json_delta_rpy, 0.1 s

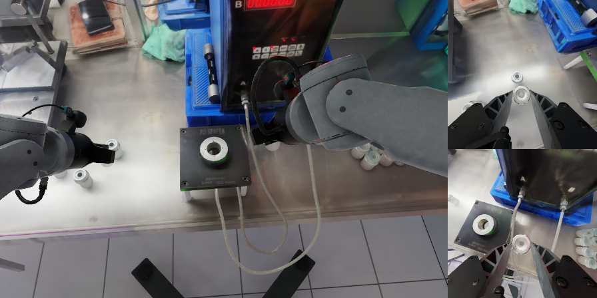R 431 -110 183, 41 13 -90, 31 -95 0, 30. L 451 256 101, 47 -13 -87, -25 -97 1, 30. Camera 102 7 715, 49 -3 -87, -5 -100 0

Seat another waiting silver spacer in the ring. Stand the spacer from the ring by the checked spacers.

{"right": {"position": {"x": 1.4, "y": 13.8, "z": -0.2}, "rotation": {"roll": -0.1, "pitch": 0.2, "yaw": 0.5}, "grip": 0.14}, "left": {"grip": 0.14}}
